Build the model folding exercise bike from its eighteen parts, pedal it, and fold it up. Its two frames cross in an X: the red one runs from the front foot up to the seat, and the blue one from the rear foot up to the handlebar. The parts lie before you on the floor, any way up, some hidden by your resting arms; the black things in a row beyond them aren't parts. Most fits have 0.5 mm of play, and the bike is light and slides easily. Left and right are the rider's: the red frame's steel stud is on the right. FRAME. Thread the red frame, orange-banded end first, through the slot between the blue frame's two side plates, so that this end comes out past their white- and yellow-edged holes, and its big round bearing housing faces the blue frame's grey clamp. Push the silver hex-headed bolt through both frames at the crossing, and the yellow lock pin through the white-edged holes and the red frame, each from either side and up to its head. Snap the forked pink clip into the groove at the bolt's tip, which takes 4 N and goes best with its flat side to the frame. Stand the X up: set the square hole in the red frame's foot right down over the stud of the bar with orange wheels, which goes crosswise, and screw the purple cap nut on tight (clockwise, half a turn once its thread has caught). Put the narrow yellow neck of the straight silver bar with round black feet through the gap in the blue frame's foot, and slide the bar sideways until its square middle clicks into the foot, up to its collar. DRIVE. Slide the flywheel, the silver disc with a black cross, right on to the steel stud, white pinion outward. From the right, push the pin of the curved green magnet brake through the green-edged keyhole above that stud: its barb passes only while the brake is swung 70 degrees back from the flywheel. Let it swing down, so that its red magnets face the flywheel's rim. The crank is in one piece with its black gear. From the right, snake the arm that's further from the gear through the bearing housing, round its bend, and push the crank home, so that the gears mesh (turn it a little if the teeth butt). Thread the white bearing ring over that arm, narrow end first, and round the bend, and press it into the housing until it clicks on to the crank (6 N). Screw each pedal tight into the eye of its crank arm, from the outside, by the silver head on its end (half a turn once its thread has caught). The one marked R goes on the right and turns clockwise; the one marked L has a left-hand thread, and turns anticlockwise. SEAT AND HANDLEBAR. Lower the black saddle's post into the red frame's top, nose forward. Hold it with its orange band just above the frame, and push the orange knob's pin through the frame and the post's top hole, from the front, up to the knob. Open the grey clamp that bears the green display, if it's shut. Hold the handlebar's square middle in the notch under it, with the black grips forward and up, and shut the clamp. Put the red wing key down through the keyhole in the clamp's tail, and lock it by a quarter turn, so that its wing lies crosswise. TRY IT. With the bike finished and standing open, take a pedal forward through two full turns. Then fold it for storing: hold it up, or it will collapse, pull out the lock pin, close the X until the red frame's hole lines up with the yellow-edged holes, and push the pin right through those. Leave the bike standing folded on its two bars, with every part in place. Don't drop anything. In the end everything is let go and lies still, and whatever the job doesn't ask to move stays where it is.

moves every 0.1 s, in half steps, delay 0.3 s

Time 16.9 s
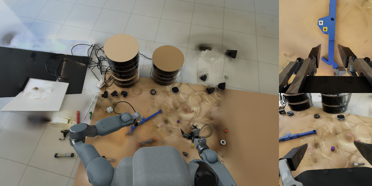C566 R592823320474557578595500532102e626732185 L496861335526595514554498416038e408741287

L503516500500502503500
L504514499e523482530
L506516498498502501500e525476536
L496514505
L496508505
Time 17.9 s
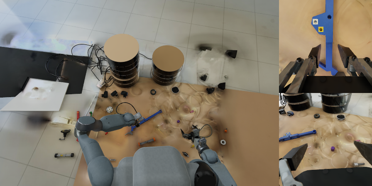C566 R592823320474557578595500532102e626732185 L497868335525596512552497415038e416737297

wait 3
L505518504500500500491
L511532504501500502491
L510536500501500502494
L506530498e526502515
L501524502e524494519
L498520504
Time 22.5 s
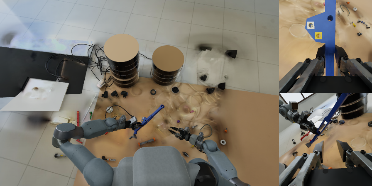C566 R555813313415528545553539575031e635741206 L508832324582556512537465414018e394723282

R432484493499470526500 L507438480501498462490
R432484496500472527500 L505440476500500463490
R432486493500472527500 L506438478501500462490
R435488494498472524500 L507444482501500464490e500540467
R459494498498482514500e486522558 L505468486500500477490e500534470
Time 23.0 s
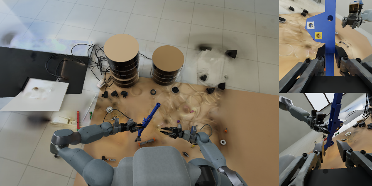C566 R537808309402506519520548586031e629755220 L512815317597523512522454414018e391728275

R467496502499494506500e502504536 L502476496501498484490
R466500498501496502500 L502476496500498487490
R463496498 L505478494500500487490
R467494500 L504482495500502490490
R474494499500498503500e506498518 L503484498501500492490e502520479
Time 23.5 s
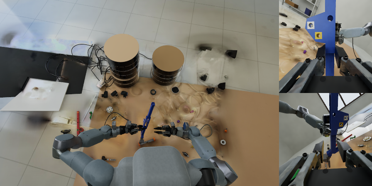C566 R525806308400491504499550587031e623764233 L513805314599500513511451414018e391734270

R479496498e508494521 L502486499501500492490e498520474
R483500498 L500490497500500493490
R486500498 L498492501
R484498499500498500500 L502488499501500494490
R482496499 L502486499501500494490e501514484
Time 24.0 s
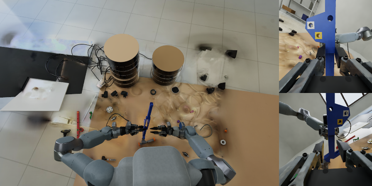C566 R518804308401489502497549587031e622765236 L514801312599492512506450414018e392738266

R487496500e506496518 L502492499e500514480
R494498499e508494517 L500494500
L498494501
L498496501
hold
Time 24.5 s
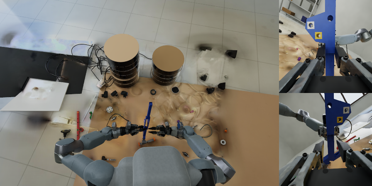C566 R515804308401489502496550587031e622765237 L514799312599489512505450414018e392740264

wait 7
R488498501501500502500
R480498503
R474496502
R476496501
R482496499500500503500
R483498498
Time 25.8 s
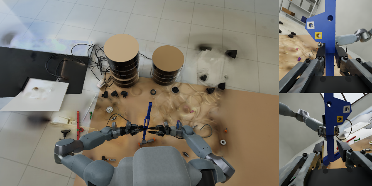C566 R513804308401489502496549587031e622765238 L514799312599489512505450414018e392740264

R483498498e502498513
R484500499e506496515
R486498498
R486496498
R489496498
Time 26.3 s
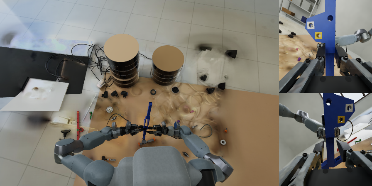C566 R508803309401488502496549587031e621766239 L514799312599489512505450414018e392740264

R490498497
R493500498
R494500499
R496500498500498500469
R497500500500498500469
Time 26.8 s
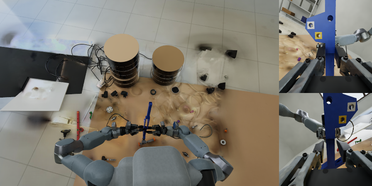C566 R507803309401488502496549587031e621766241 L514799312599489512505450414018e392740264

R497500500500500500480
R499500498500500500483
R499500498500500500483
R499502498500500500483
hold
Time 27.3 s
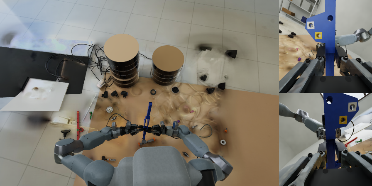C566 R506803309401488501495549587018e621766241 L514799312599489512505450414018e392740264

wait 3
L502500499499500498514
L502500499499500498513
L500500500500500500511
hold
R498496501
hold
hold
L470506497
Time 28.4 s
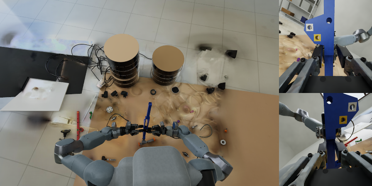C566 R506803308401488501495549587018e621766241 L514798311599488512504450414029e391740263

L441508494
L424514495
R507508502497502490490 L425514494e484496462
R515518506494504479490 L425514494e487500460
R522522503495504474490 L424514495
R520520503496504475490 L424514495
R518518501495502476490 L425514494
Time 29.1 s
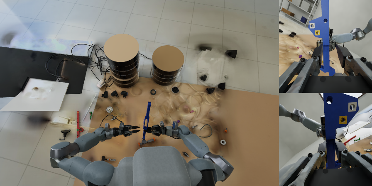C566 R506805309400493503499551586018e622765240 L499800309599488511504450413029e388738258

R518520504495502476490 L425514494
R519520506496504475490 L427524502494492509507e488490467
R519520506496504475490 L430534510490486517507e481480462
R520518503496502475490 L431534512489486518505
R518518504496504475490 L434532509488486517500
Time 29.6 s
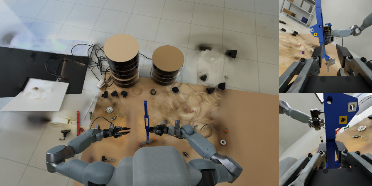C566 R511811311402516507515554583018e630757239 L481802308599489512505449414030e385735253

R518518504496504475490 L434532509487486520500
R518518504496502475490 L434534505487486520500
R519518506496502475490 L435530506488488517500
R519518508496504475490 L435532506488486517500
R519516508496504475490 L433534508487486520500
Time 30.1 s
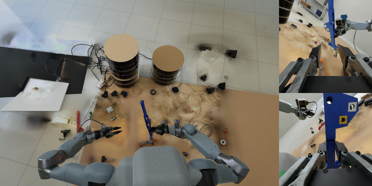C566 R516818312408539509530553579018e635752239 L463811311597507525525443421036e381728246

R519516508496504475490 L433532508487486520500
R518516511496504475490 L436530508489486518500
R517516510496502475490e508486527 L436530508489488518500
R517516510496502475490e510484533 L435530506486488518500
R518520507496502475490 L433530510487486520500e496482481
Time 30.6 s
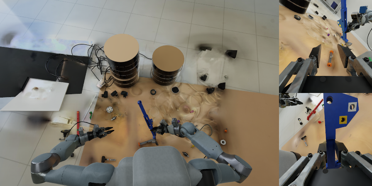C566 R521824313420560510545548575018e637749241 L446819313590526535544441432036e378720242

R516520505496504475490 L432532509489486518500e496484481
R515518506495504476490e515464566 L433530508488486517500
R516518505496502475490 L432532509487486520500
R523522508498500474490 L430530510489486518500
R519520506496500475490 L433528510489486518500
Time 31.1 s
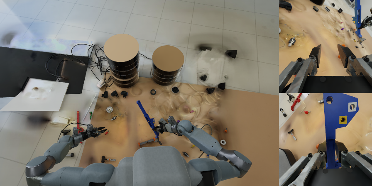C566 R526830315436576510559540570018e638746249 L430827316580545541560443445036e376715238

R522522506495502474490e494450595 L430530510489486518500
R524522509497502472490e486454591 L433528510489488518500
R523522510497502472490 L432530509487486520500
R520522510497502472490 L431528512489486518500
R522522513498502474490 L433528510489486518500
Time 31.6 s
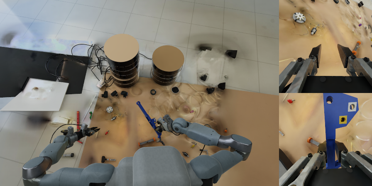C566 R531836316455589507569529566018e639735270 L412835318565562544576449459036e375712237

R525524514496502475490 L431530512489486518500
R525524514495504474490e458476571 L433528510489488518500
R526524515497504472490e453480568 L431530512489486518500
R526522518497502472490 L435530514489486518500
R528524517497504472490 L434530512489486518500
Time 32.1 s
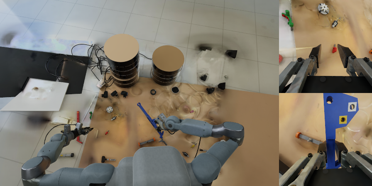C566 R535841317477597503576516563018e632730288 L395843320548576543588459475036e375711237

R525524516498504474490 L435528514489488518500
R516514511499502486490e464480542 L434528512489488518500
R510504510e480466533 L435528514489486518500e506526505
R511500512 L434530512489486518500e508530507
R506502508 L436530511490486517500
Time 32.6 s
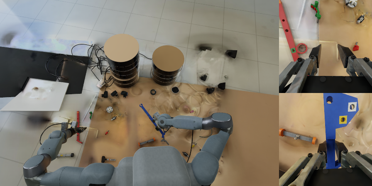C566 R540847318498600499580502560018e620728301 L377851322529588539596473489036e376714239

R504502505e484472522 L433530508489486518500
R504500505e482462529 L438526511490488517500
R510500510 L460516510494492509500
R506500508 L476522508496494505500
R504500505e481472522 L482528509496496505500
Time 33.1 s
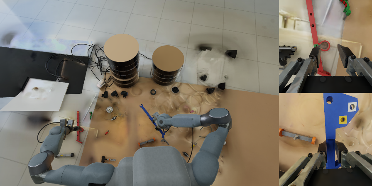C566 R540847319499600499580501560018e617722307 L361858324509594532599489503036e378720243

R502500506e476462528 L489528508
R507500510 L488522507498498504500
R508500507 L487518502
R505502506e482474516 L492516503498498501500
R502500506e476468521 L492516503
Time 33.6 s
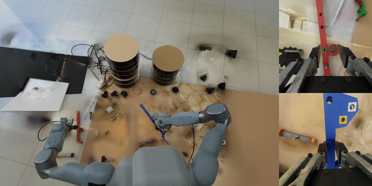C566 R540847319499600499580501560018e613716311 L355864326504596529600494507036e380726247

R507500510 L492516503500498503500
R506500508 L494516502
R504500505 L497512502498498501500
R503500508e484480512 L497508500
R503500508e484480512
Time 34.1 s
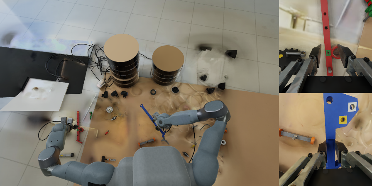C566 R541847319500600499580501560018e610712314 L353868327501596528600496509036e382730250

R506500508
R505500506
R502500506
R503500508
R503500508
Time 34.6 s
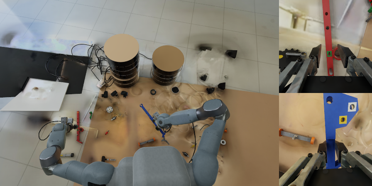C566 R541847319500600499580501560018e608709316 L352869328500596528600497509036e383731251

R503500508
R503500508
R503500508
R504500505
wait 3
L499506496515496504493
L500512493531490504493
L504530482527492502495
L503536490520494503500
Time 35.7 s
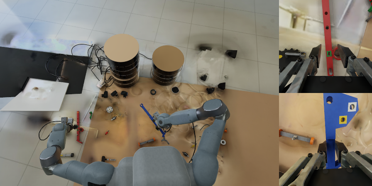C566 R541847319500600500580500560018e608709316 L353869329500595530599497510035e383732250

L501532502517494502500
L496518498508496501500
L492512499
L493510508
L498512511
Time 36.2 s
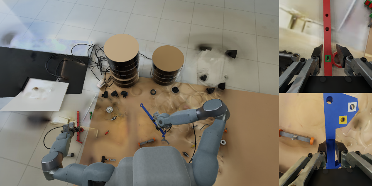C566 R541847320500600500580500560018e608709316 L353875328495587549599497515030e384736245

L497508510
L494508509
L495510506
L496508505
L495504504
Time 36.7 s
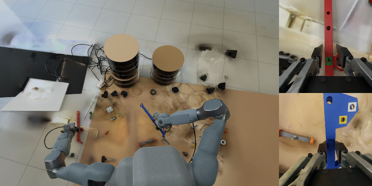C566 R541847320500600500580500560018e608709316 L353878329495587549599497516030e386739246

L497500502
hold
L500500503501500502469
L500500503501500502469
L501500502500500500481
